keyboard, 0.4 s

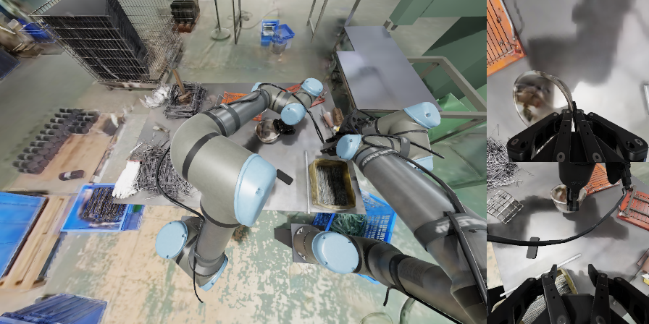R 372 586 340, -38 89 24, 55 1 83, 66. L 177 661 467, -20 98 2, 86 18 -48, 3. Camera 753, -4 91 41, 100 4 0

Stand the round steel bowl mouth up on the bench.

R> x1 L> f6 i2 j3 x3
